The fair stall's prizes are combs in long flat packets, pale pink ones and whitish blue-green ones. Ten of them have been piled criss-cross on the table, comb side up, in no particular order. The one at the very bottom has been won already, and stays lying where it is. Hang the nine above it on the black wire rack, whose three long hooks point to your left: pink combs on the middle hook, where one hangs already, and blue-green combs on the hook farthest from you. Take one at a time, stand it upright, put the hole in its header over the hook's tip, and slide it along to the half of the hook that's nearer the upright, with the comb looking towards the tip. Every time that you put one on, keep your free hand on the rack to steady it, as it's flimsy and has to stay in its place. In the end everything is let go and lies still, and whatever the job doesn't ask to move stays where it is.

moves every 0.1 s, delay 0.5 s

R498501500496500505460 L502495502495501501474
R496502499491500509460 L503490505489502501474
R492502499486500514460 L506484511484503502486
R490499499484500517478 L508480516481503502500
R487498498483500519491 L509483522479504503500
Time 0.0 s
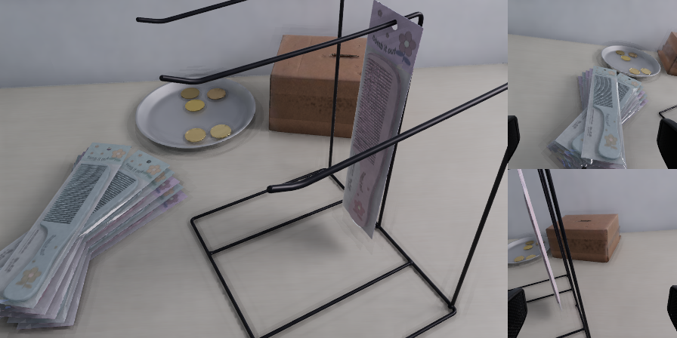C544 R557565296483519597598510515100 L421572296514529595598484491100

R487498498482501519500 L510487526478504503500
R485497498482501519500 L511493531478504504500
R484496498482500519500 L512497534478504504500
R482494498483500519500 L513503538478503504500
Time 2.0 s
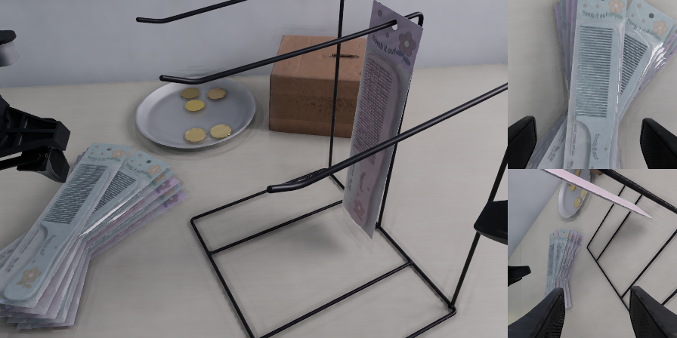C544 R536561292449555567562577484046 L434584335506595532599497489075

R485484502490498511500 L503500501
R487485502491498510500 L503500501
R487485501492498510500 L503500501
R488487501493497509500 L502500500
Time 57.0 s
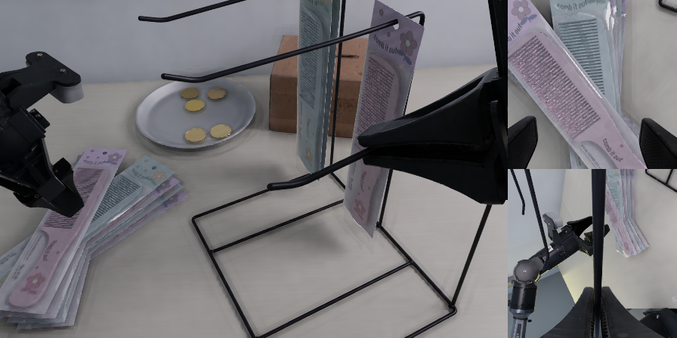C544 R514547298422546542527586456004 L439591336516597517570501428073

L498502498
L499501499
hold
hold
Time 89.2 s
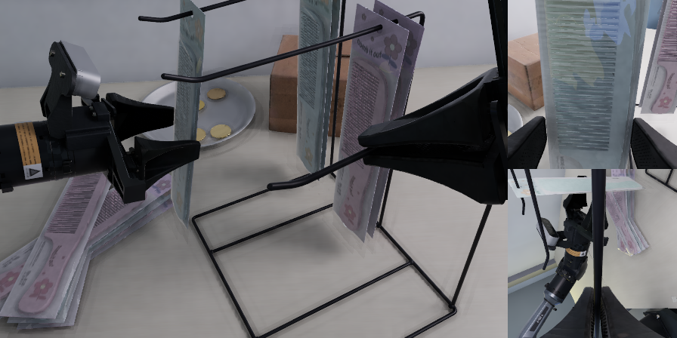C544 R514547298422546542527586456004 L478577344585525546548501412060

L532494514504502493500
L529494513503502494500
L525494511503501494500
L521495510502501495500
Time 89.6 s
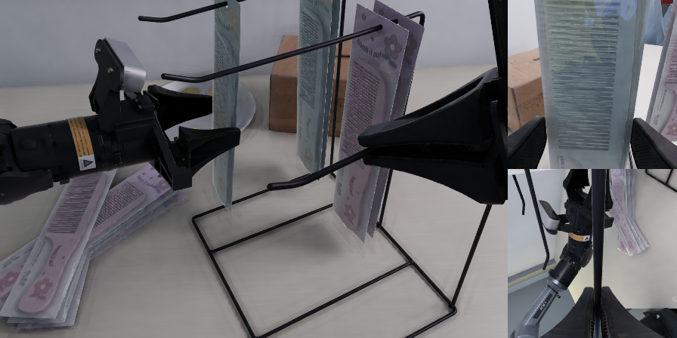C544 R514547298422546542527586456004 L488577349587517546546501411060

L519495509502501496500
L516495507502501496500
L513495505501501497500
L510496504
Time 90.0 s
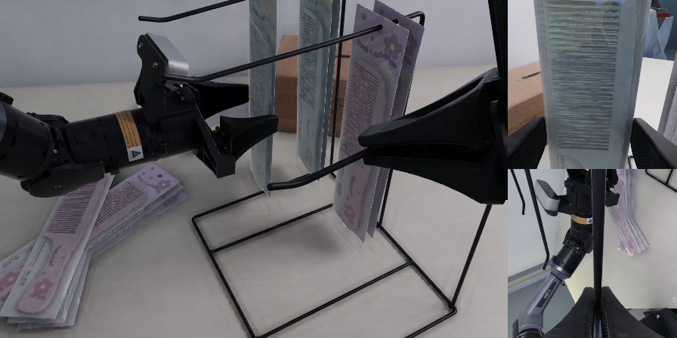C544 R514547298422546542527586456004 L498576354589511545545501411060

L509496503
L508496504
L508497504500501498500
L507497504
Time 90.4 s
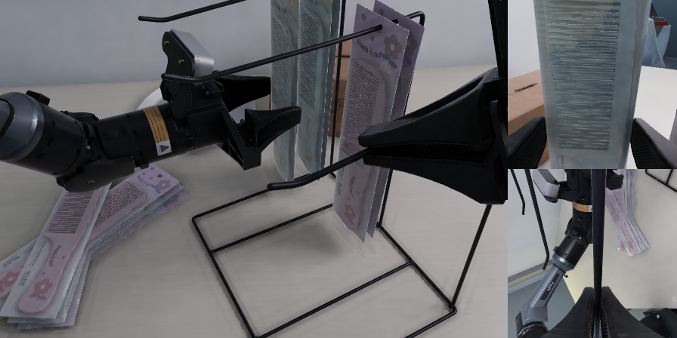C544 R514547298422546542527586456004 L504576357590506544544501410060

L505497502
L503497500
L501497500
L500497500
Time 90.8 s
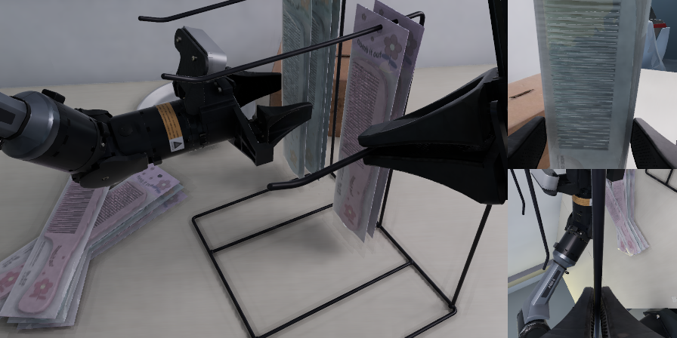C544 R514547298422546542527586456004 L507576358590505544544502410060

L500497500
L500497500
L500497500
L500498500
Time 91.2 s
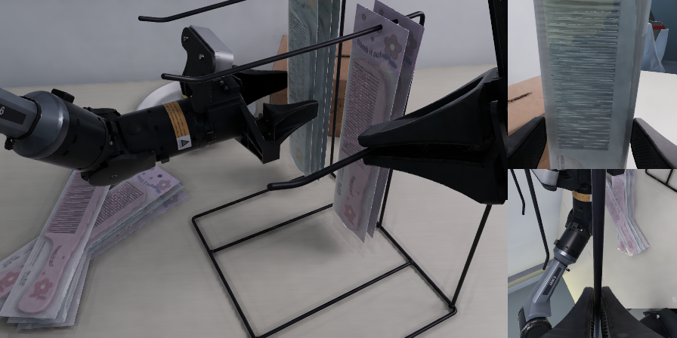C544 R514547298422546542527586456004 L509576359590504543543502410060

L500498500
L500498500
hold
hold
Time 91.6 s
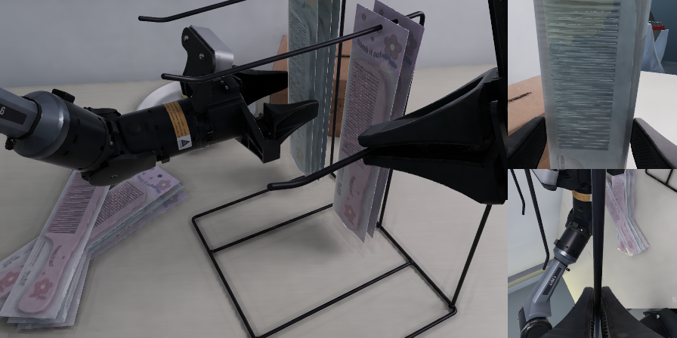C544 R514547298422546542527586456004 L509576359590504543543501410060

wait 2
L500499500500500500514
L500498500500500500514
L486500494497497503509
L473503488494494506500
L461507483491490508500
L455511485490488510500
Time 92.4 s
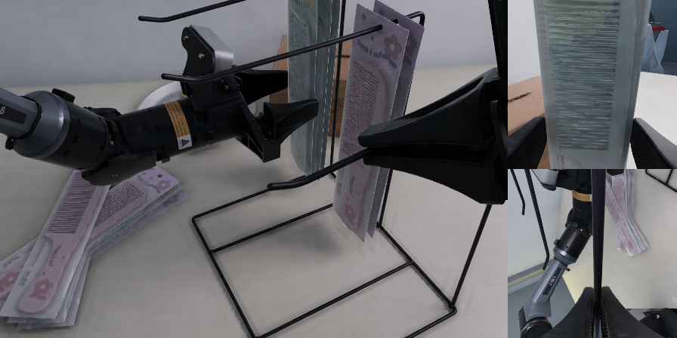C544 R514547298422546542527586456004 L509575359590504543543501410065

L455512487490487510500
L455512487491487511500
L455513486491486511500
L458513488493487511500
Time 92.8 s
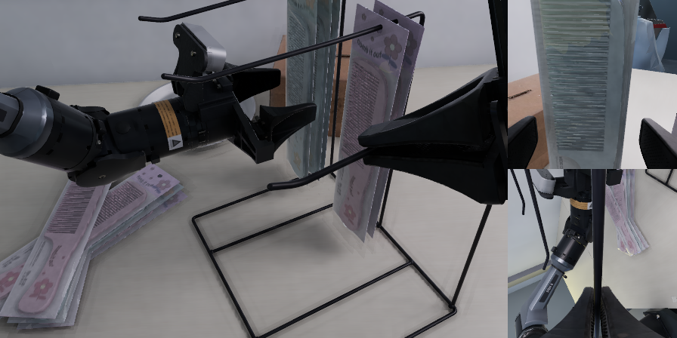C544 R514547298422546542527586456004 L504574355588509546546498411073

L457513488492487511500
L455514488492486512500
L460513490493488511500
L459515490492487512500
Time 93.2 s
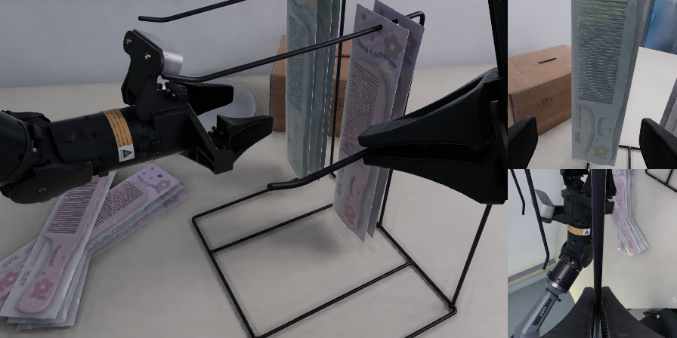C544 R514547298422546542527586456004 L491576350580523556558495419073

L456516489491485513500
L463514491492487511500
L461516491490487511500
L458517490489485512500
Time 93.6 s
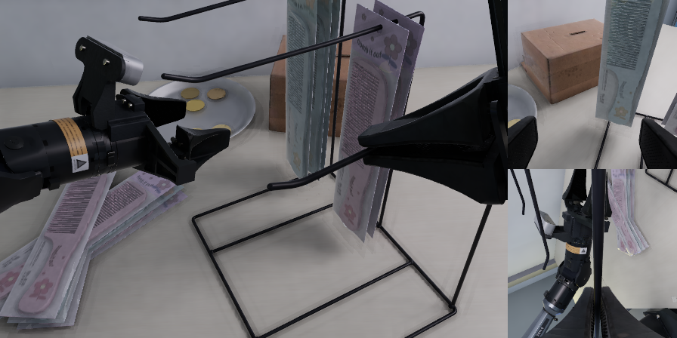C544 R514547298422546542527586456004 L480577347570533563568496427073

L466515491491489510500
L465516491489488510500
L463517491487487511500
L459519491484484511500
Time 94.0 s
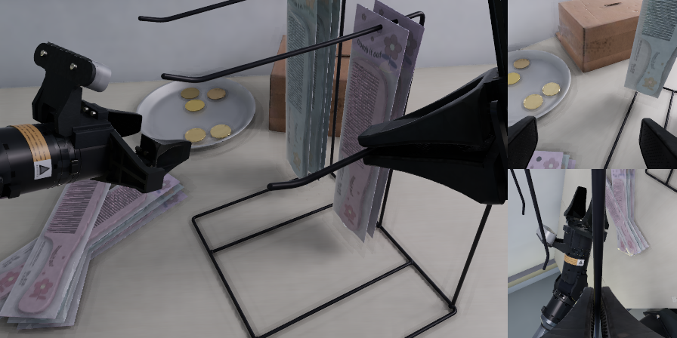C544 R514547298422546542527586456004 L468579345556545569578499437073

L459519492482483511500
L463516494481483510500
L466514495481484508500
L469515495479485507500
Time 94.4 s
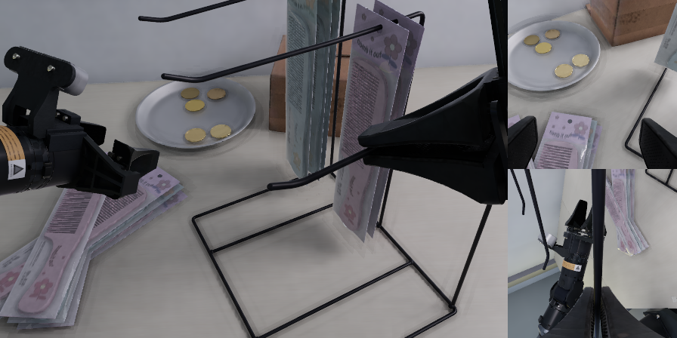C544 R514547298422546542527586456004 L458582343542557571585503448073

L473516495479487506500
L482515495484491504500
L484516494483492504500
L486515495483492503500
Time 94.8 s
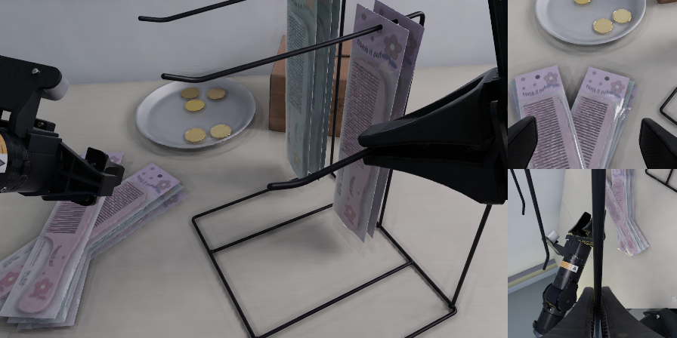C544 R514547298422546542527586456004 L445587341520574564594505466073

L487515496484493503500
L488515495484494502500
L490515494483494502500
L491515494482494501500
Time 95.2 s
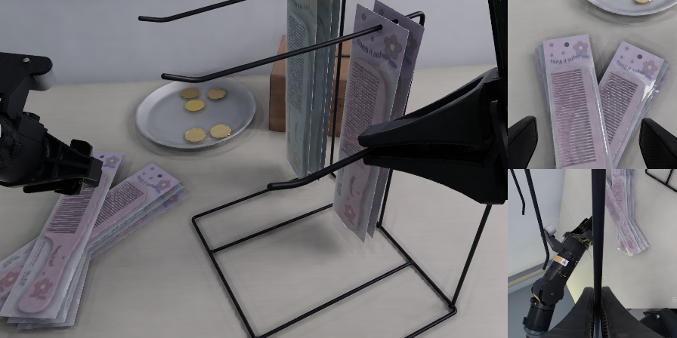C544 R514547298422546542527586456004 L440589341510584553597504476073

L492515494483495501500
L493515494483495501500
L495512494488497501500
L496509494492499501500
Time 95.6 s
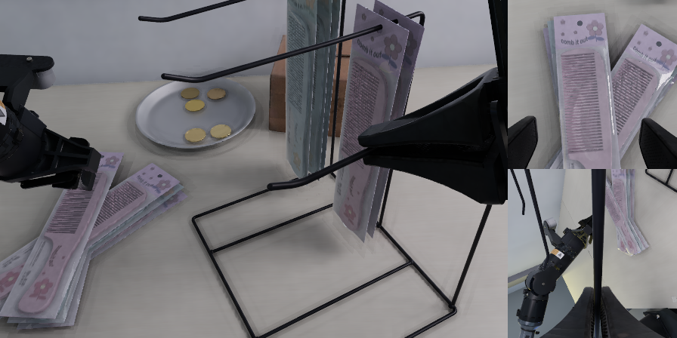C544 R514547298422546542527586456004 L437592341505591541599502484073

L496507495495500501500
L496506496496500501500
L496506496497500501500
L496506496497501501500
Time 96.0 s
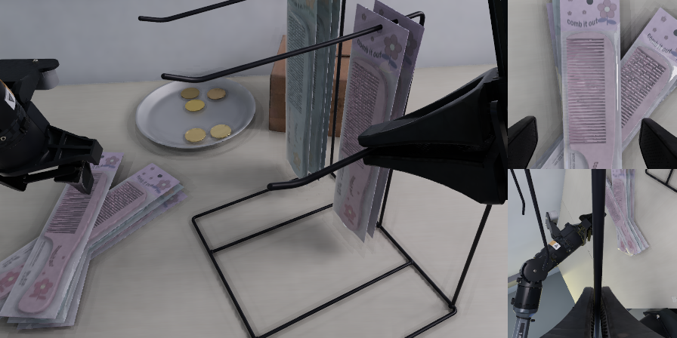C544 R514547298422546542527586456004 L436594341503596527600500490073

L496505497497501501500
L497504497
L499502498
hold
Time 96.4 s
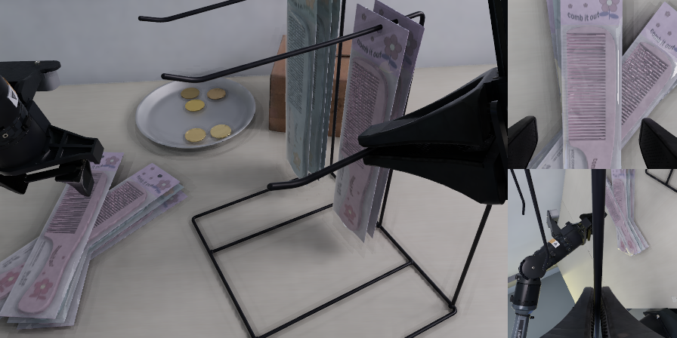C544 R514547298422546542527586456004 L435595340503597524600500491073

hold
hold
L502506498495499500500
L503512496490498501500
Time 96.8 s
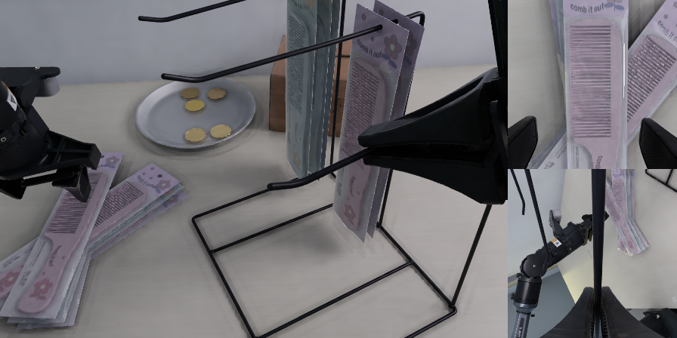C544 R514547298422546542527586456004 L434596339502598521600500490073

L504517494485498501500
L504519493484497501500
L504516494487498500500
L503513495490498500500
L502511496492499500500
L502509497494499500500
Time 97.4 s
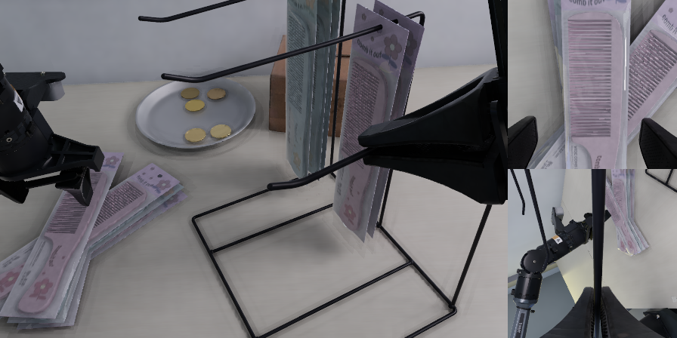C544 R514547298422546542527586456004 L435598339501599515600500491073

L502509497495499501500
L501506498496499501500
L500506499
L500507499
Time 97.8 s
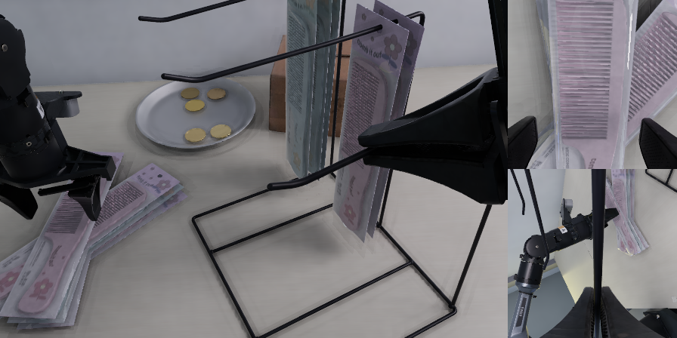C544 R514547298422546542527586456004 L436604338500600500600500494073

L501506499
L501504500
L501502499
L501501500501500500495
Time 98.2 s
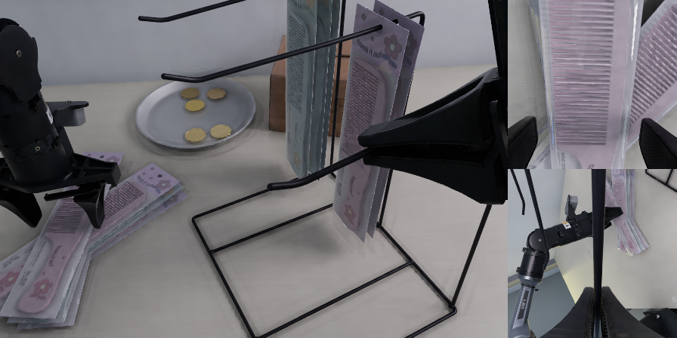C544 R514547298422546542527586456004 L436607337500600496600500494073

L501501500501500500495
L501501500501500500490
L501501499500500500490
L500501498500499500490
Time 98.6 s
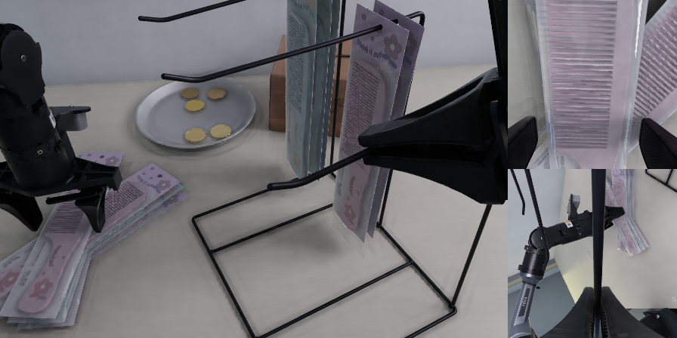C544 R514547298422546542527586456004 L436608337499600494600500494073

L500501498500500500490
L500500499500500500490
L500500499500500500495
L501489498504501500495
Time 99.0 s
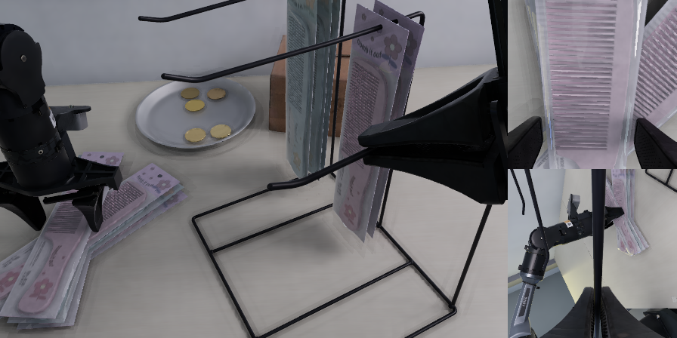C544 R514547298422546542527586456004 L436608337499600495600500494064

L501478498509502500495
L503466497515505501505
L504459498521508502500
L505459497524510503500
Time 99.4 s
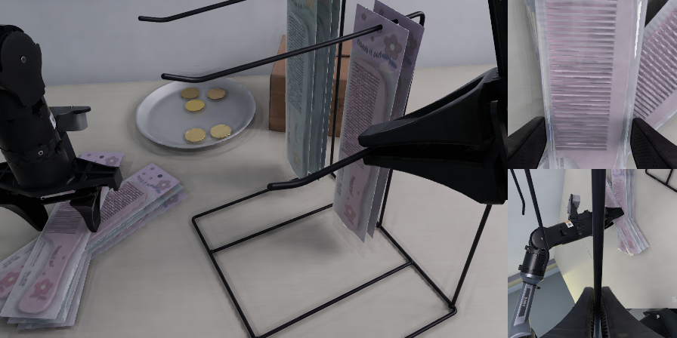C544 R514547298422546542527586456004 L436608337499600495600500494060

L506462495525511502500
L507466494524512502500
L508468494524513501500
L509470493524514500500
